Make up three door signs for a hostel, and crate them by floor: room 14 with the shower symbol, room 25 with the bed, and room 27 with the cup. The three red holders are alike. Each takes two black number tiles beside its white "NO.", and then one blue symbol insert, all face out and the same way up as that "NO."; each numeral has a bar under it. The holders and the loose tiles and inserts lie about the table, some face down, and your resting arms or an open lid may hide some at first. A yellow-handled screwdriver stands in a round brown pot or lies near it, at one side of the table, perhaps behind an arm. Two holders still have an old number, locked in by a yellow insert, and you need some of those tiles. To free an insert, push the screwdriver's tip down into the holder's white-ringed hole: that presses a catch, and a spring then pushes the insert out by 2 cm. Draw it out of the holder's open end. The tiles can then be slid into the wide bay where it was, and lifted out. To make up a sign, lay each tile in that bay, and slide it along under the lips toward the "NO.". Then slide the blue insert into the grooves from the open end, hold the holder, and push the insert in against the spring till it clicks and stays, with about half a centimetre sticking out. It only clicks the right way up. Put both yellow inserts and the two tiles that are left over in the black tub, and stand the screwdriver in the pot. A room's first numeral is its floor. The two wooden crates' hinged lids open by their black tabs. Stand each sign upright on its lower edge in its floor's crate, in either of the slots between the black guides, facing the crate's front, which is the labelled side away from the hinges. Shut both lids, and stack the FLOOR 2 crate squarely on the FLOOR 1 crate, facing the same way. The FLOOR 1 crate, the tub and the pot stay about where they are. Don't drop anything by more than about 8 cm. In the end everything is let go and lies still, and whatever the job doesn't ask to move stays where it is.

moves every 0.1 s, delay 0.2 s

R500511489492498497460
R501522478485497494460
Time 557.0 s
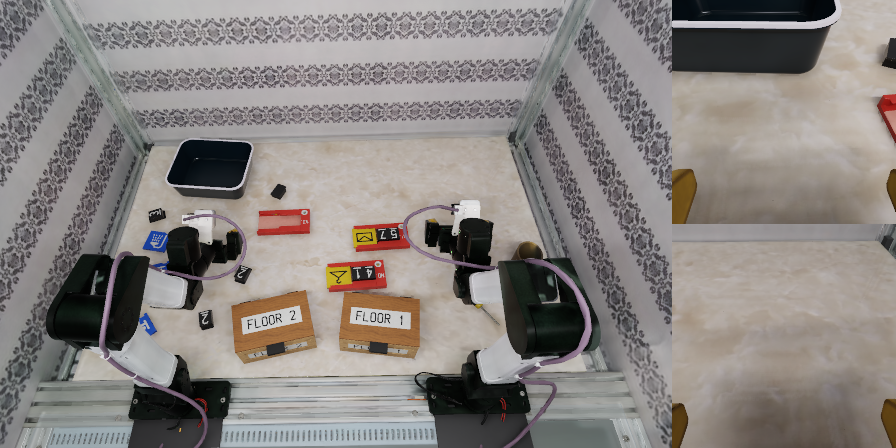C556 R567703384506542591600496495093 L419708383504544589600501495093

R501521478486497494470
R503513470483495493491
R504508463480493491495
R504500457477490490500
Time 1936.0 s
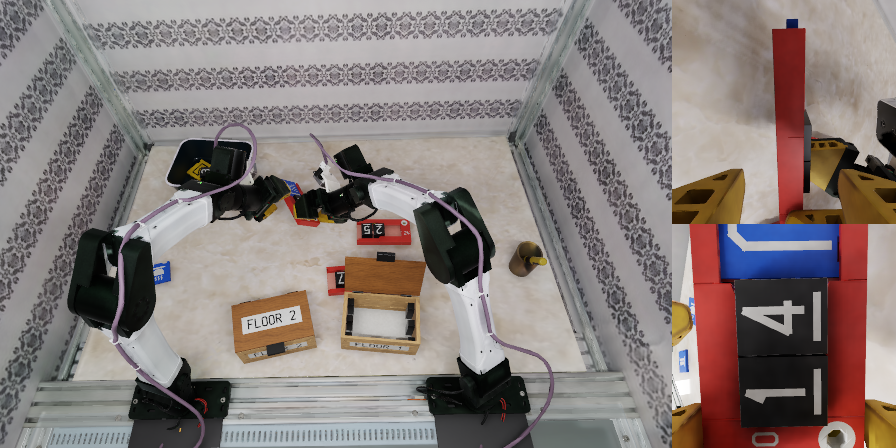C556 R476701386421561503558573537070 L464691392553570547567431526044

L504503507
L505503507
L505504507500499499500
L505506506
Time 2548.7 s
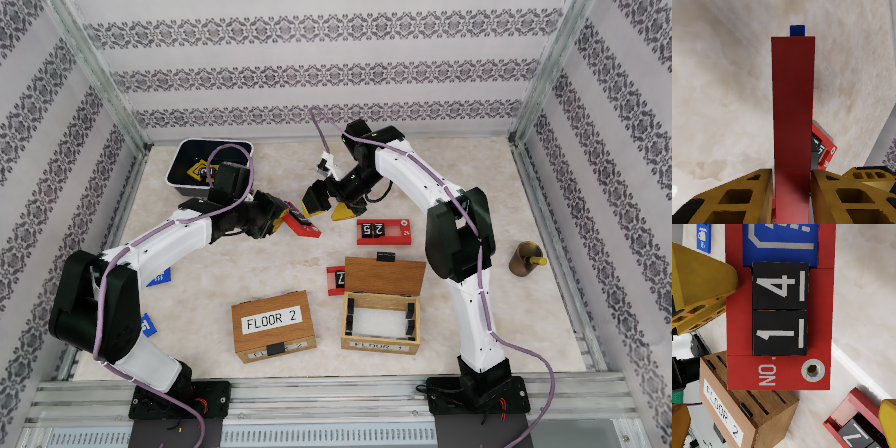C556 R486686375432569478559571539091 L465690380550572549551431551016

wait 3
R493503500498502501500
R486506500496503502500
R482509499496503502500
R480512498496502502500
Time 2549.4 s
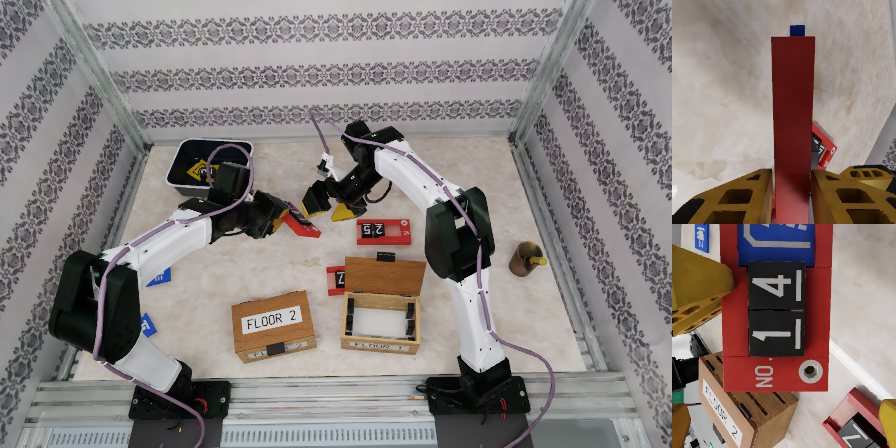C556 R485686375432569477560571537091 L465690380550572549551431551016

R482511499497501502500
R485510499497501502500
R489507500498501502500
R490505500499501503500
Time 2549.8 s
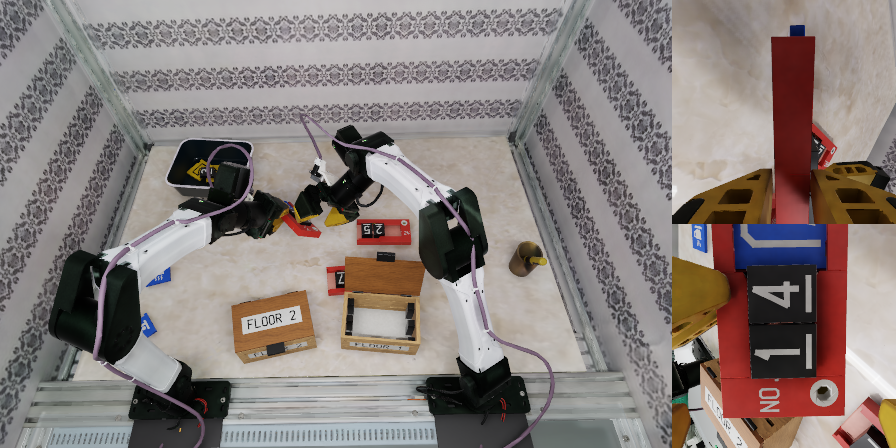C556 R481689374432569475560572535091 L465690380550572549551431551016

R490504499499501503500
R490506498
R490508496
R491507497
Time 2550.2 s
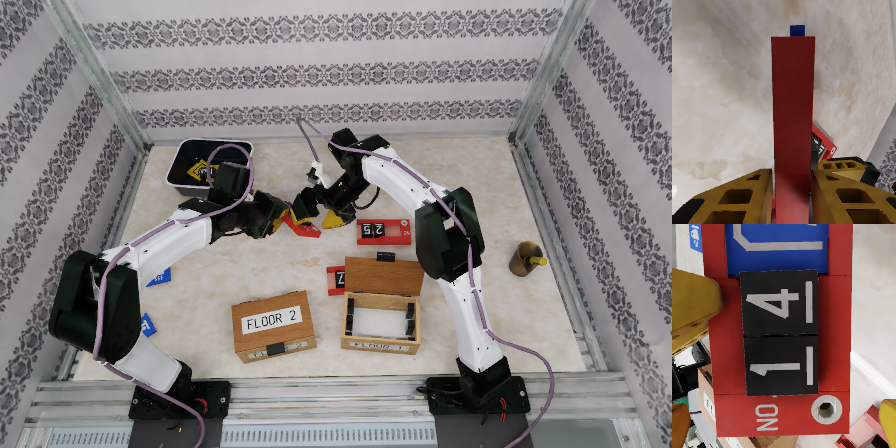C556 R480691373432569475560572535091 L465690380550572549551431551016

R493504498
R495501500
R496501500
R496501500
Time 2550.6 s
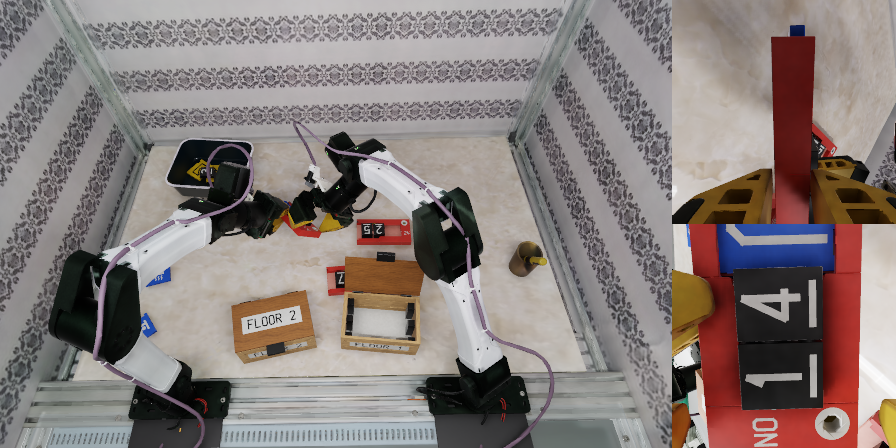C556 R478693372432569474560572535091 L465690380550572549551431551016

R496500500
R496499499
R497498499
R498497499
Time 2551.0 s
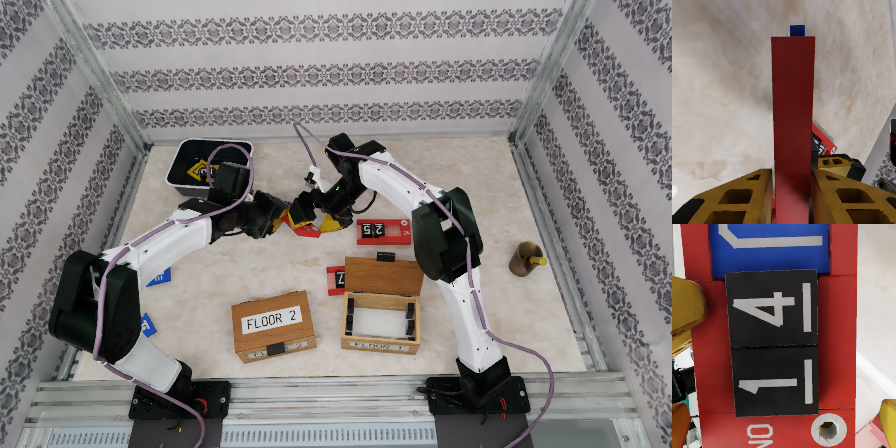C556 R478694373432568474560573534091 L465690380550572549551431551016

R499496500
R499496500
R500496500
R500497500
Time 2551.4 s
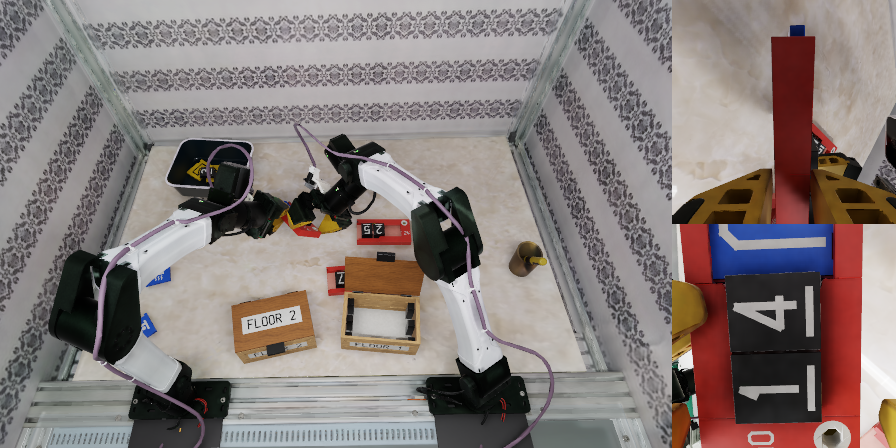C556 R477694372431567474559574533091 L465690380550572549551431551016

R500497500
R500497500501499500469
R500497500501499500469
R500497500501499500483
R501498501501500499490
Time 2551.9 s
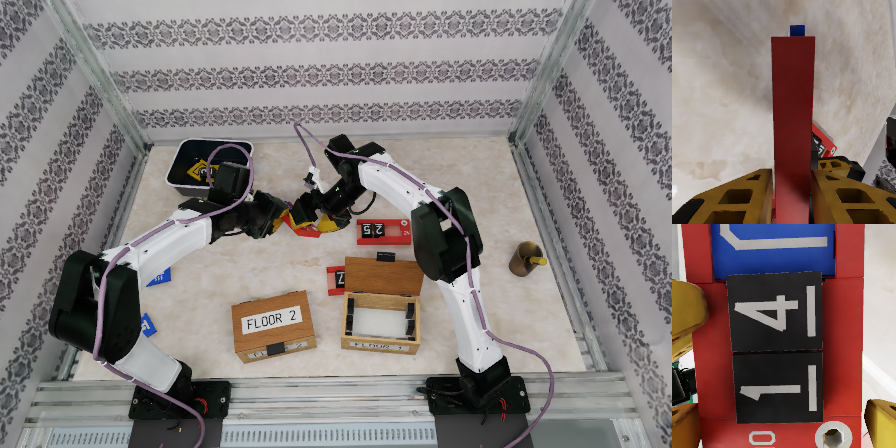C556 R477693372430567474559574533070 L465690380549572549551431551016

R501498501501500499490
R501498501501500499490
R501498501
R500498502
R500498501 L499501500500500500522
L499501500500500500522
L499502499499500500517
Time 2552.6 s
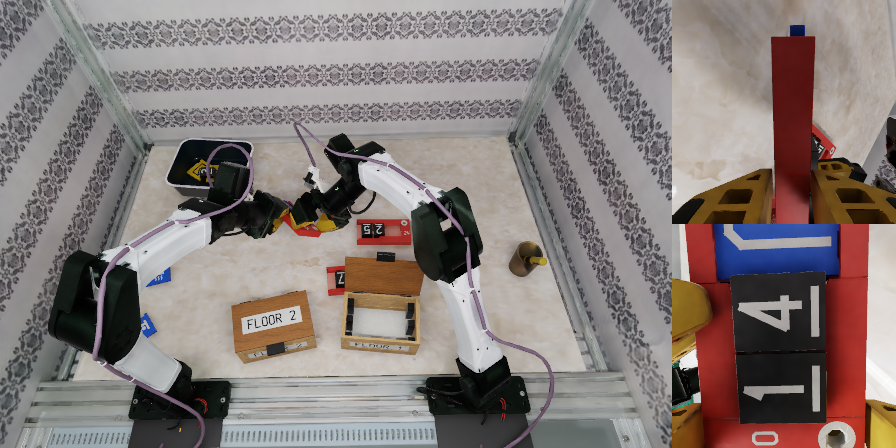C556 R477693372431567474559574533070 L466689380550572549550430551020

L499504498
R499498501 L499505498
R499498501 L498505498
R505492508502501501490 L492501490497501502500
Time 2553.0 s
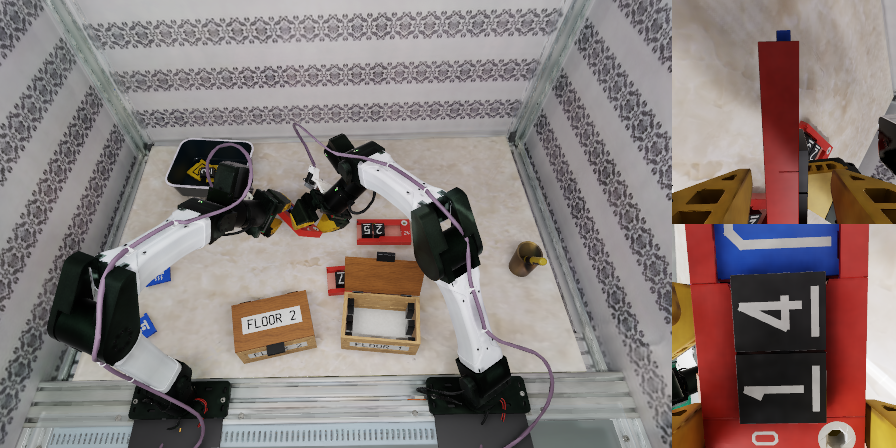C556 R477693372432568474560573533070 L466688381550571550550429550037

R511487514503502502490 L485498482495502503500
R507486521508509504490 L481488475496507505500
R502489525512515506490 L479482472499512506500
R500491521510514505490 L485489477498512505500
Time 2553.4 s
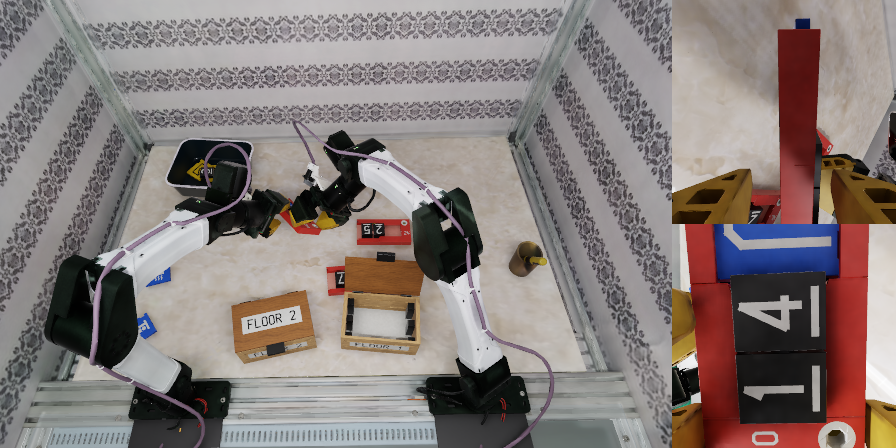C556 R477691374431568476559573534070 L464686378549572550551430550037

R495487517513517508490 L494494487501517506507
R490485516516521512490 L502501496502522507507
R493492506514520511490 L504505501502522507500
R490492504512516510490 L504510504501519506500
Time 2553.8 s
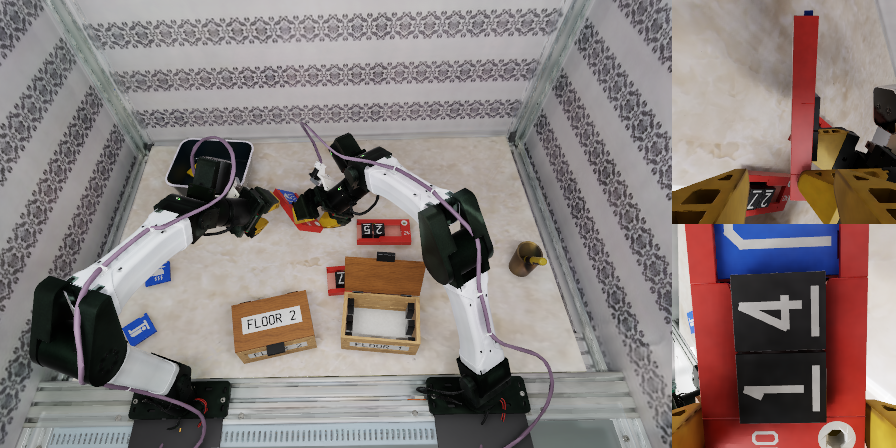C556 R478694376428568488563572530070 L460680375551572548559430542041

R489489508512512510490 L503516501498515505500
R493489509511510509490 L502517499497512504500
R496487509510508507490 L502514498496509502500
R497486508509506506490 L501513498496507501500
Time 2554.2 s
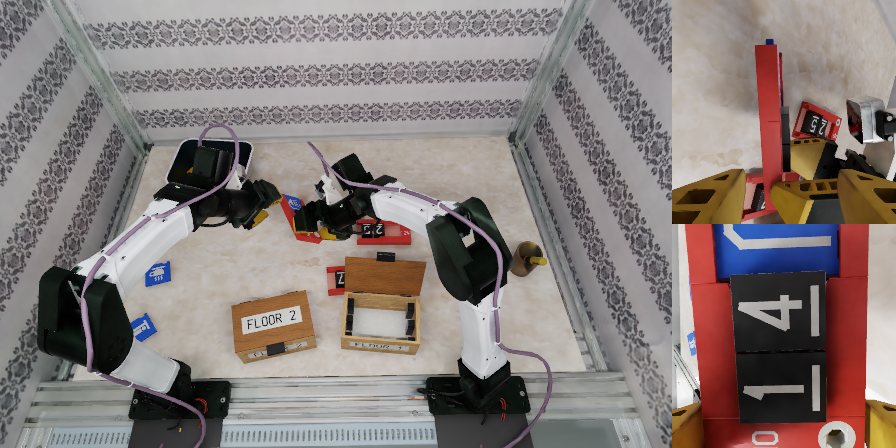C556 R478698372425566499564573524070 L461678378554571545567432528043

R497485507508504506490 L501513498495506501500
R498487504508504505490 L501513499495505501500
R499490502507503505490 L501513499495505501500
R499491500507503504490 L500513499495505501500
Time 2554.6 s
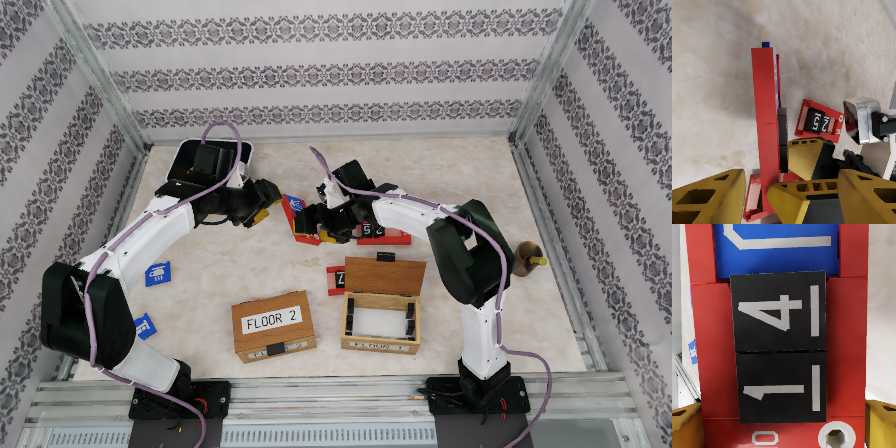C556 R477699372424565503564574522070 L462678379555572543570432524043

R499489502507503504490 L500514498495504501500
R498486505507503505490 L500514497494504501500
R498484507508503505490 L500514496494503500500
R498484508508502505490 L500514496494503500500
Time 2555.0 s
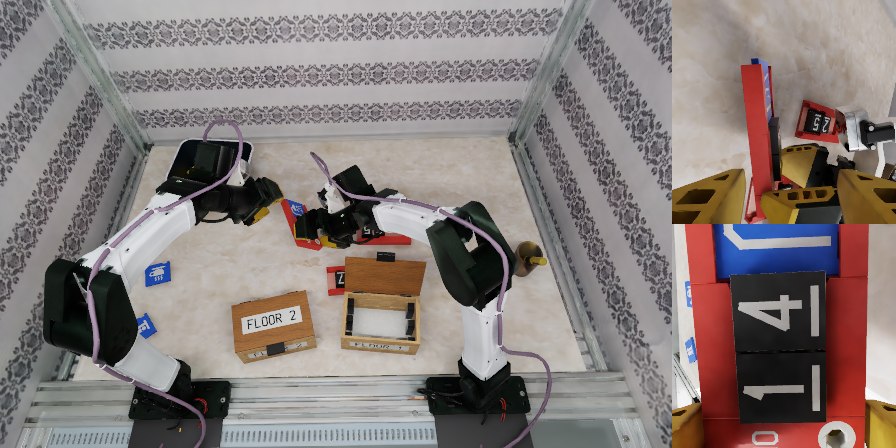C556 R478701370424565502564574520070 L462678380555572543570433522043

R499484507508502504490 L500514496494503500500
R499485507508502504490 L500512496495502500500
R499486507507502504490 L500507497497502500500
R498489507506502504490 L500502498
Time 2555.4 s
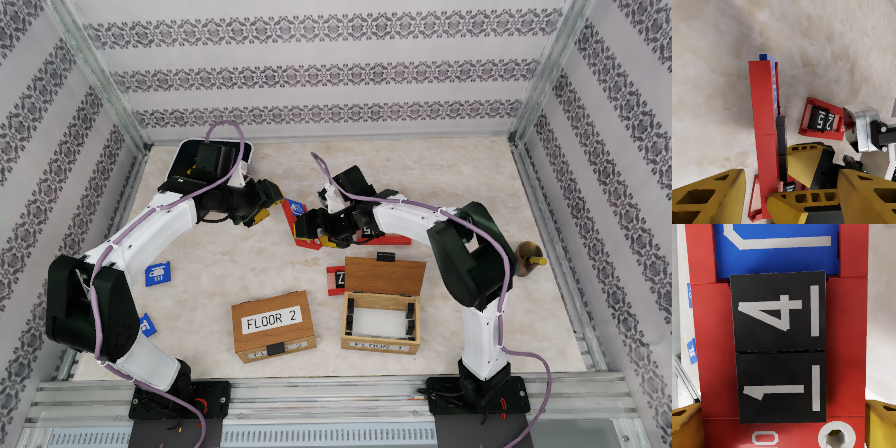C556 R478700370424564504564574521070 L461681379555574539571434524043

R498494506504501502490
R499499504
R500501502
hold
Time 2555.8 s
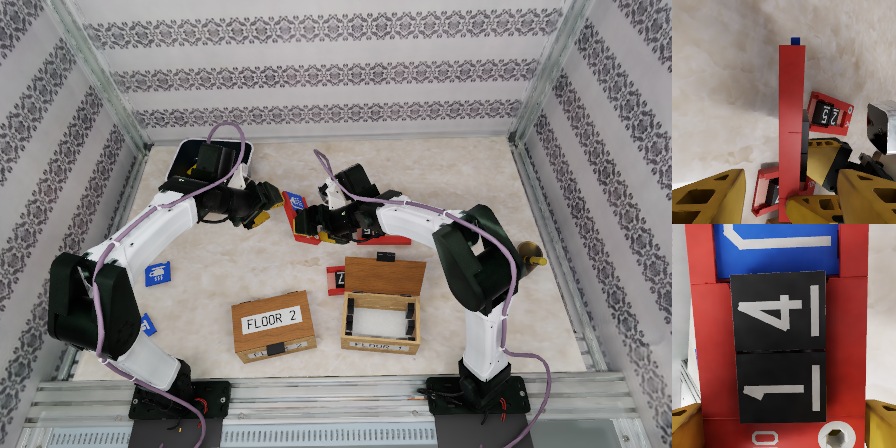C556 R477697371422562508562575524070 L462682379556574538571434524043

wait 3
L508501506504500498500
L515502511508500495500
L515502511507500495500
L515510507505499496500
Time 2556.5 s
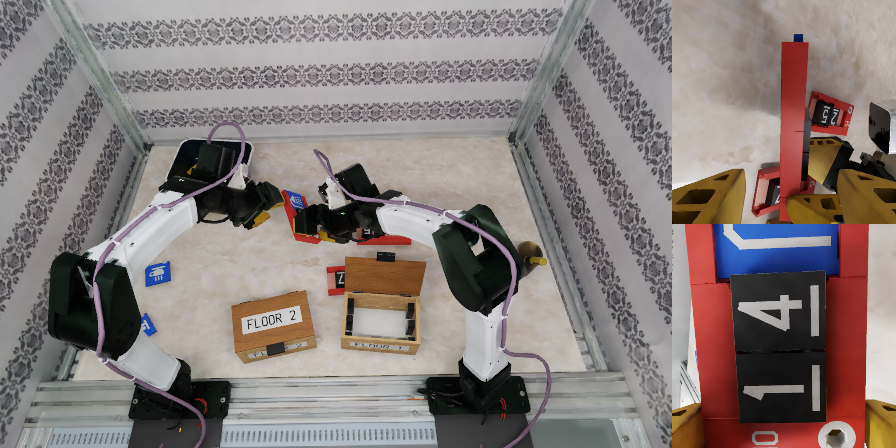C556 R477697372422562509562575524070 L462682380557573539571433523043

L515515502502500497500
L515519499
L513519499
L510514499
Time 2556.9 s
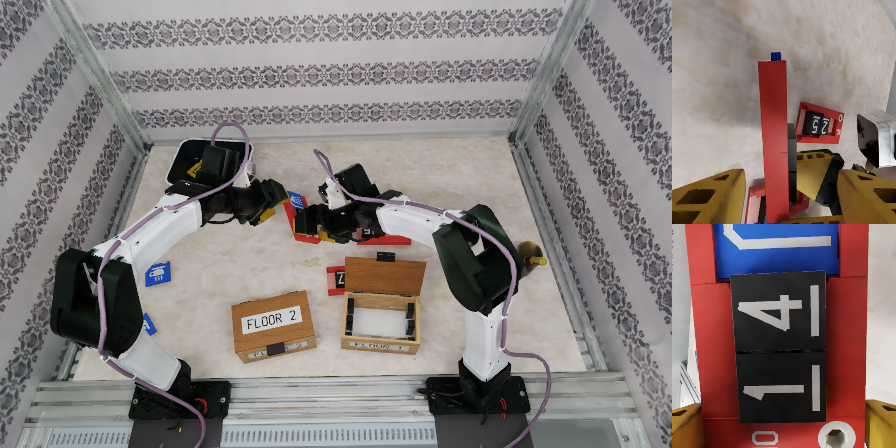C556 R477697372422562509562575524070 L465683382559569542569430518043

L508512500499499499500
L508512500
L508514499
L509514499498499500500
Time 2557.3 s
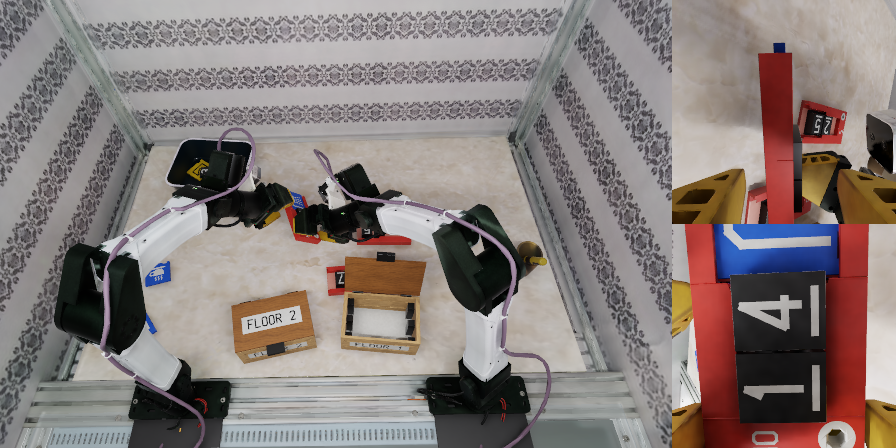C556 R477697372422562509562575524070 L467686382559569541569430518043

L508513498
L505512498
L504508498
L503506499
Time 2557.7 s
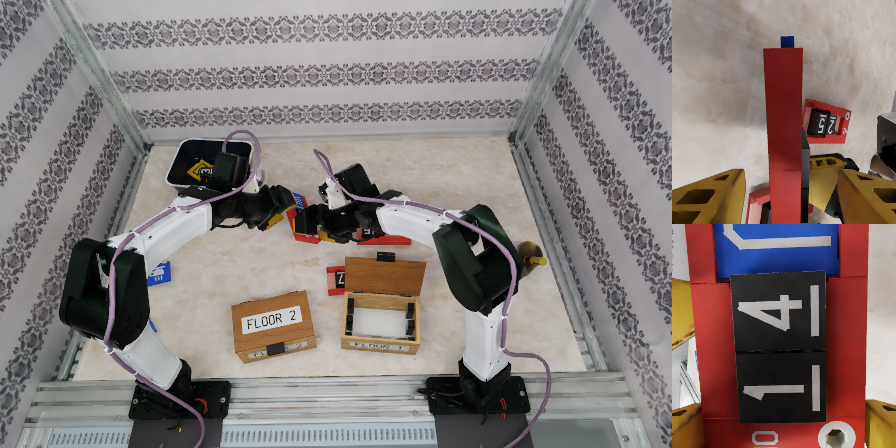C556 R477697372422562509562575525070 L468689382560570539569430519043

L504506498
L503506498
L502506498
L500505500
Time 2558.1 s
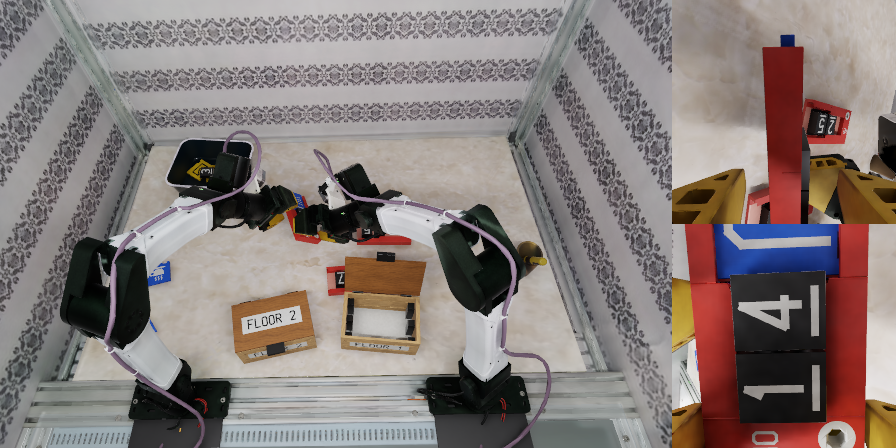C556 R477697372422562509562575525070 L469689382560570539569430519043

L499502501
hold
hold
hold
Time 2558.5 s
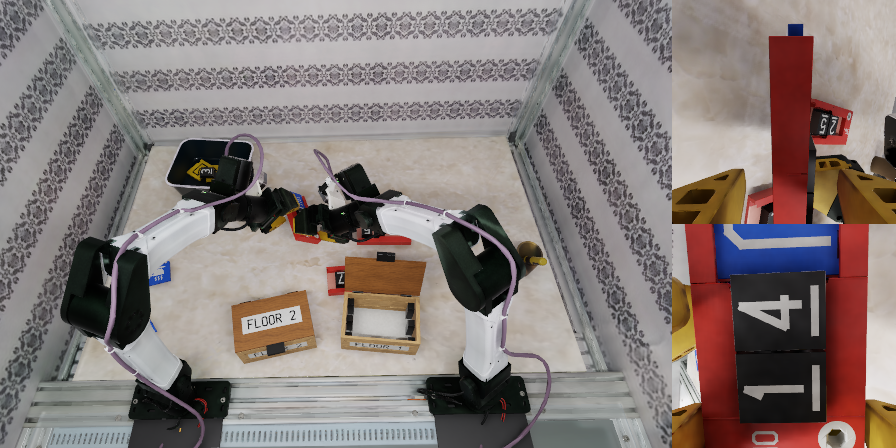C556 R477697372422562509562575525070 L469690382560570540568430520043

hold
hold
L500500499500501500465
L500500499500500500465
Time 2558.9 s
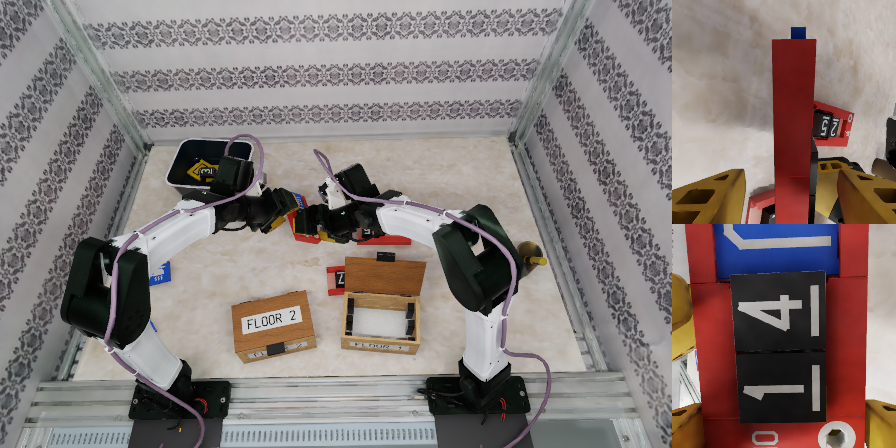C556 R477697371422562509562575525070 L469690382559570541569430520043

L500500499500500500482
L500499500500500500493
L500499500500500500493
L500499500500500500493
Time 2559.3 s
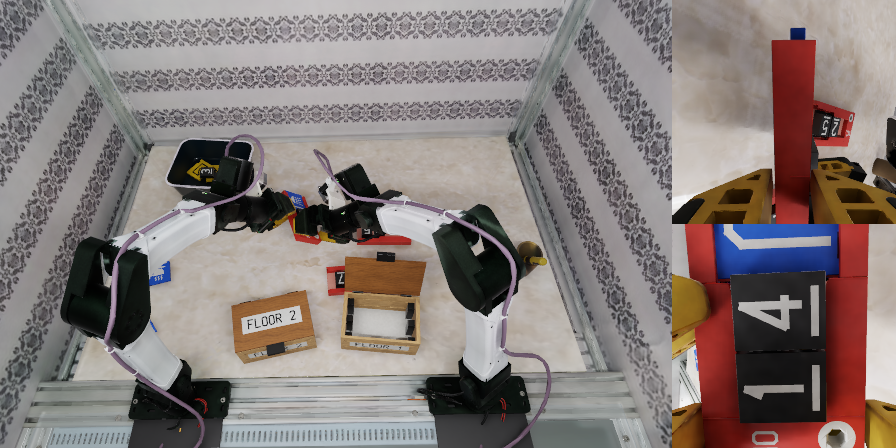C556 R477697371422562509562575525070 L469690382559570540569430520016

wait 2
R499500501500500501522
R499500501500500501522
R499500501500500501515
hold
R500502499
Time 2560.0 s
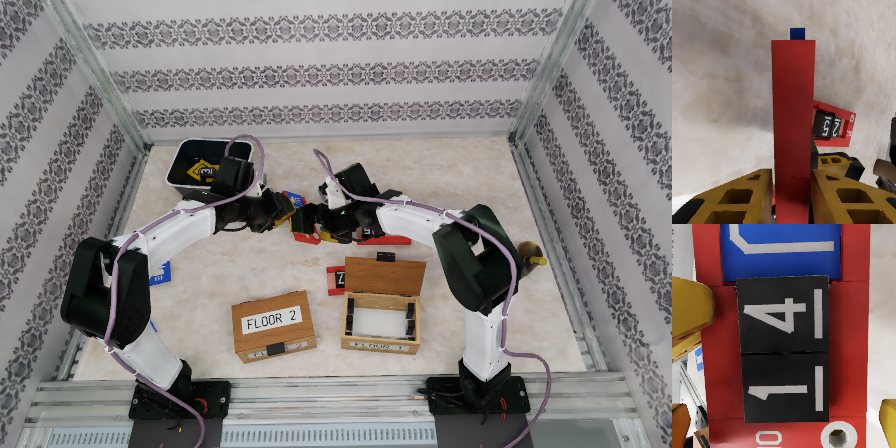C556 R477696372422561509562575525091 L469691382558570540569431521016

R500502499 L501498500
R509500496498499499500 L501498500
R518498492496499498500 L501498500
R528490491497499497500 L501498500
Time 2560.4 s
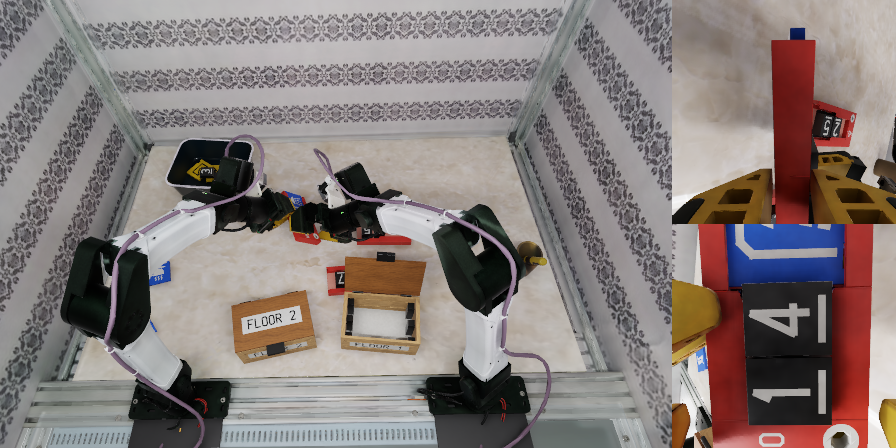C556 R477696372421561509561575526091 L469691382558570540569431521016

R534485490497500496500 L501498500
R533478487499499497500 L501498500
R526478485 L501498500
R520481485501499498500
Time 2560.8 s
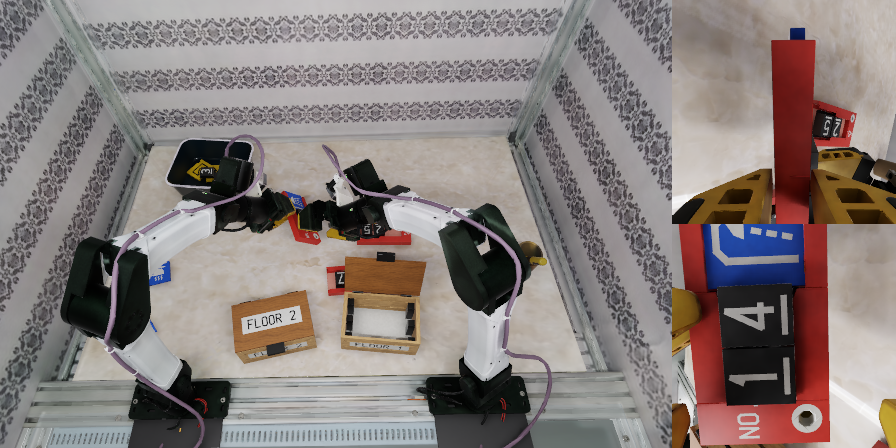C556 R483695373423563510563574524091 L469691382558570540569431521016

R517486486502500497500
R516489487502501496500 L500498500
R512495487501501496500
R509502488499502496500
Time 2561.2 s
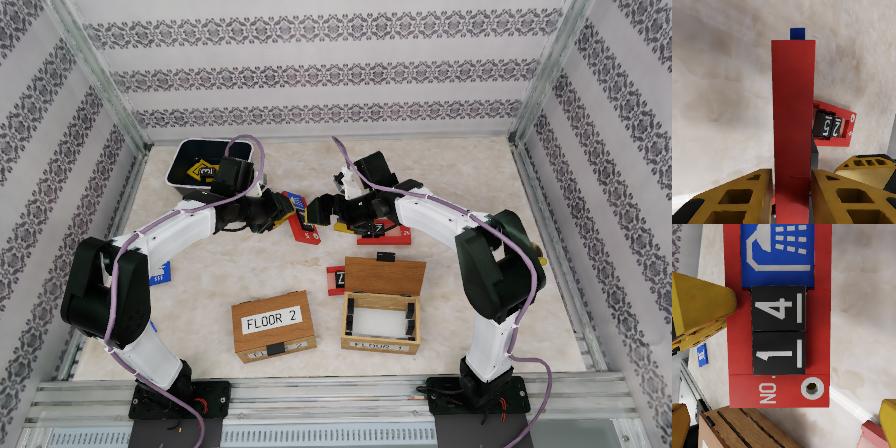C556 R486688373422561512562573529091 L469691382558570540569431521016

R506508489498502496500
R504510490498502496500
R501508491498501497500
R500508491498501497500
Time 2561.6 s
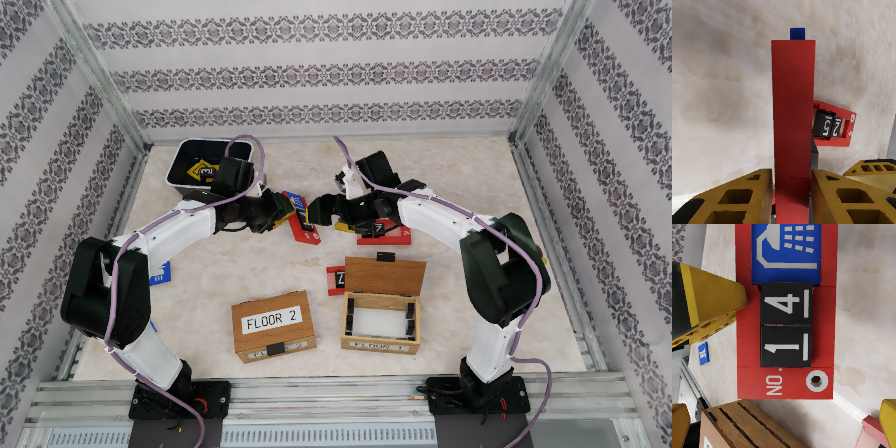C556 R487688372422562512562573529091 L469691382558570540569431521016

R500508492498501497500
R501507493499502497500
R503507494499502497500
R503507494498502497500
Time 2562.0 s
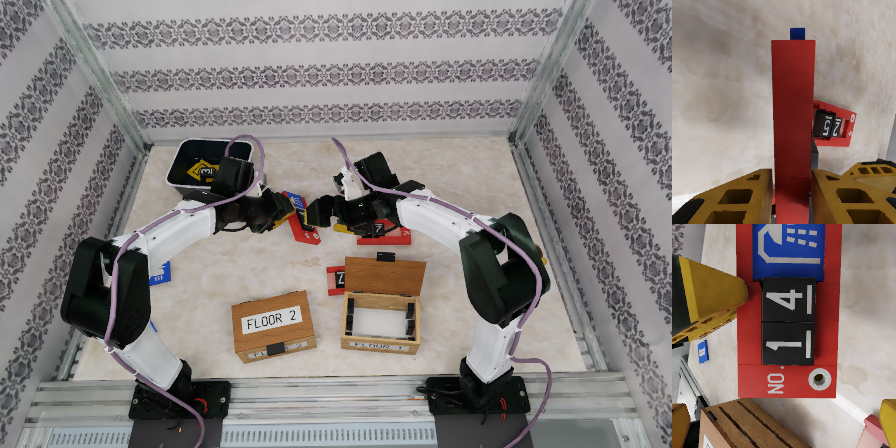C556 R486688372422562512562573529091 L469691382558570540569431521016

R503508494498502497500
R503508494498502497500
R503507494498502497500
R503503496
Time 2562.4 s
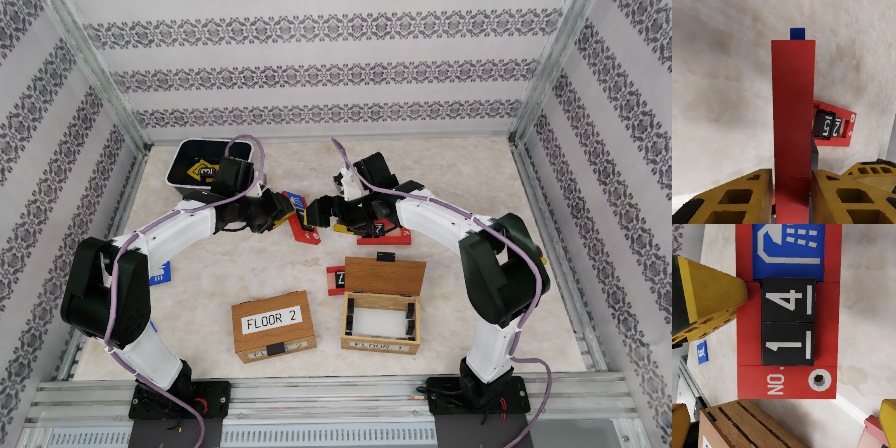C556 R486689371423562512563572529091 L469691382558570540569431521016

R502499498
R502497499
R501496498
R501495498
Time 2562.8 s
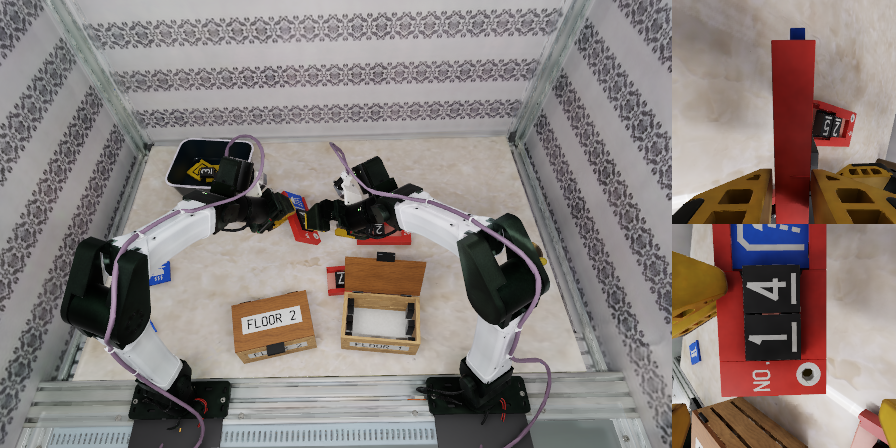C556 R487691370424564512565571527091 L469691382558570540569431521016

R501496498
R500498498
hold
R500502498
